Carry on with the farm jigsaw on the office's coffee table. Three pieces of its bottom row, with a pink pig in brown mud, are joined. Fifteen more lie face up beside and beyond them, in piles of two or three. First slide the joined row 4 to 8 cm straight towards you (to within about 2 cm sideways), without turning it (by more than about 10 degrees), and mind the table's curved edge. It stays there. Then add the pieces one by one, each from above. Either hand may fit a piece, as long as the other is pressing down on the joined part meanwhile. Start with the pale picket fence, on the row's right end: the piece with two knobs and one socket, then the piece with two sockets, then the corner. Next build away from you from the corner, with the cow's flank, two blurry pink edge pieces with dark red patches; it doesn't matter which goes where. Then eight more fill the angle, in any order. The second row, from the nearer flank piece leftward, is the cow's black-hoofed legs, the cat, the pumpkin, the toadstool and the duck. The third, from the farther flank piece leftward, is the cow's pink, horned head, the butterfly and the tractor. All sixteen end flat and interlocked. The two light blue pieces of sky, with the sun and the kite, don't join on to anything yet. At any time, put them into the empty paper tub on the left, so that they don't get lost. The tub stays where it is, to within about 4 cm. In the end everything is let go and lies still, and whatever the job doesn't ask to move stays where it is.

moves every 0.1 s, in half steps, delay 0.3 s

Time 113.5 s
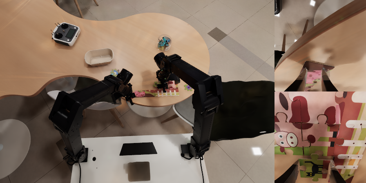C567 R536698346494600500504500400044 L495699331532594512464500593023

hold
R501502496
R500504494
R500506492500498500500
R498508491
R500506494
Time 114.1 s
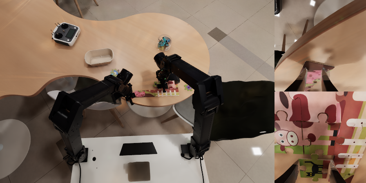C567 R536698345494600500504500400044 L495699331532594512464500593023

R502504494
R501502496
hold
hold
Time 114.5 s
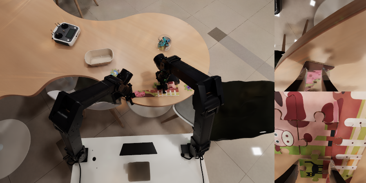C567 R535699344494600500505501400044 L495699331532594512464500593023

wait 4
R502502499
R504502499
hold
hold
hold
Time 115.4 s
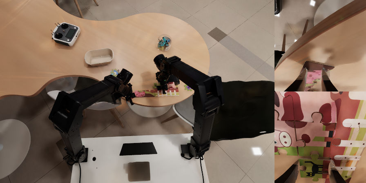C567 R535699344494600500505500400044 L495699331532594512464500593023

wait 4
R500500500500500500514
R500500500500500500510
R500500500500500500505
hold
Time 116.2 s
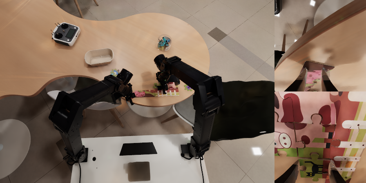C567 R536699344494600500505500400048 L495699331532594512464500593023

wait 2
R500492500
R500482500
R521474506501508498500
R542472512499514498500
R595476517498530493500
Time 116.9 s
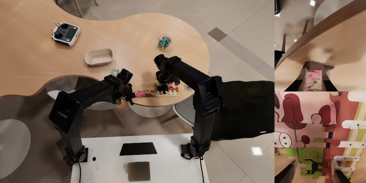C567 R536697344494600500505501400054 L495699331532594512464500593023

R631480521499544489500
R642490520499550489500
R631502513498550493500
R603512501497548497500
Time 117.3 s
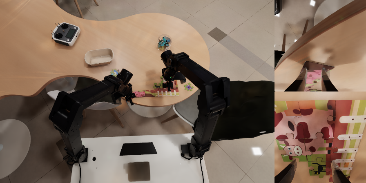C567 R551693348496600501488501401054 L495699331532594512464500593023

R585516498499550498500
R556514499500550500500
R540512498500550500500
R520510495500552500500
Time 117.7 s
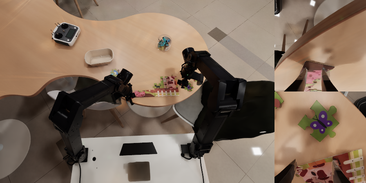C567 R572694349499600501458500409054 L495699331532594512464500593023

R510510494500552500500
R504508495500550500500
R505506495500550500500
R505506495500538500500
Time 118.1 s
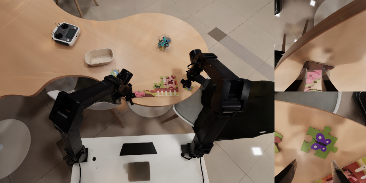C567 R578697349499600501432500427054 L495699331532594512464500593023

R505506495500526500500
R503504497500514500500
R502502501500508500500
hold
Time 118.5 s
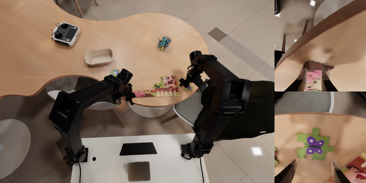C567 R578698348500600501417500444054 L495699331532594512464500593023

hold
hold
R503504503
R507508504498506499500
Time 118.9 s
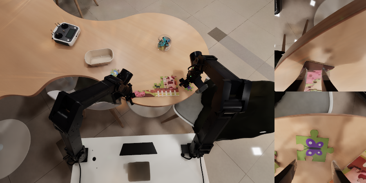C567 R579698348500600501416500446054 L495699331532594512464500593023

R508510502498506499500
R507512498498506499500
R505510497
R504512495
